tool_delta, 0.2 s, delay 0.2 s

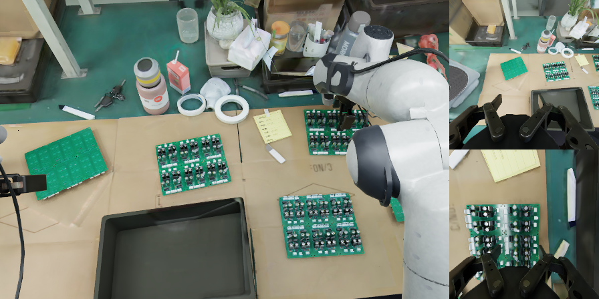R 369 927 652, 0 100 0, 1 0 100, 87. L -371 567 254, -3 89 46, 100 -1 9, 88. Camera 948, 0 87 50, 100 0 0

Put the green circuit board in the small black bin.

R498505495500500500500
